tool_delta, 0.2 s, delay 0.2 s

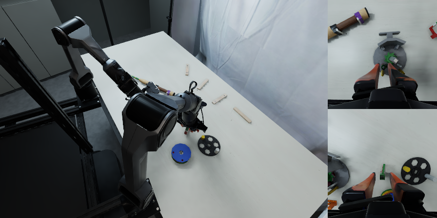R 119 634 385, 11 98 15, 81 0 -58, 34. L -64 635 483, 32 93 17, 49 -1 -87, 18. Camera 688, 1 79 61, 100 -1 0

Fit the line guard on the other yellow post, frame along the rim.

R498497506500498500501 L545447476499498503499
